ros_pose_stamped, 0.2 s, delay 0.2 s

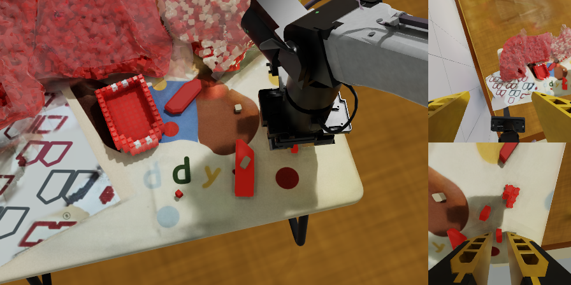R 296 -112 15, 0 -1 -100, 10 -100 0, 20. L 273 359 315, 48 2 -87, 2 -100 -1, 94. Camera -2 4 703, 39 -1 -92, -1 -100 1
right_pose: {position: {x: 0.2961, y: -0.1116, z: 0.0150}, orientation: {x: 0.999, y: 0.050, z: -0.002, w: 0.002}}
right_gripper: {position: 0.0200}
left_pose: {position: {x: 0.2730, y: 0.3588, z: 0.3146}, orientation: {x: -0.968, y: -0.010, z: -0.250, w: 0.010}}
left_gripper: {position: 0.0940}

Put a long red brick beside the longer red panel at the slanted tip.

right_pose: {position: {x: 0.2980, y: -0.1103, z: 0.0180}, orientation: {x: 0.999, y: 0.053, z: 0.000, w: 0.001}}
right_gripper: {position: 0.0013}
left_pose: {position: {x: 0.2730, y: 0.3588, z: 0.3148}, orientation: {x: -0.968, y: -0.010, z: -0.250, w: 0.010}}
